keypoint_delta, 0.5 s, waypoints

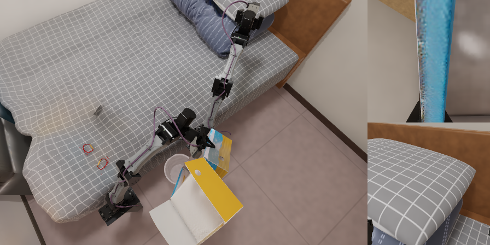R 373 812 993, 39 11 92, 92 0 -39, 90. L 126 889 255, 87 30 -40, -47 78 -42, 5. Camera 1460, 0 92 39, 100 0 0

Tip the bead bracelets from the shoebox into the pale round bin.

R500500500500501500500501500 L510461473513487519504490508
